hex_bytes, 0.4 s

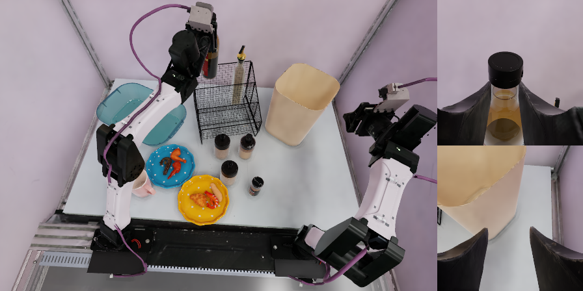R 439 558 452, -6 27 96, 100 1 6, 45. L -16 425 692, 28 -26 92, 96 4 -27, 28. Camera 864, 2 86 51, 100 -2 0

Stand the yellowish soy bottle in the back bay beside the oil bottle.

8008008008008008007566777EB7E48147AF7D5CE2
